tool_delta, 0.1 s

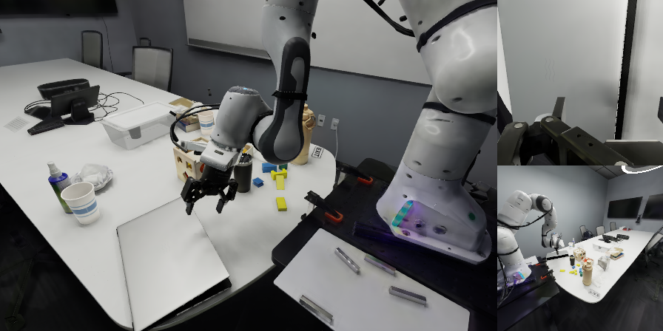R -117 486 508, -33 93 -19, 80 38 47, 88. Camera 605, 1 54 84, 100 -1 0

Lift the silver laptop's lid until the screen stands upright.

R500495549500500501500
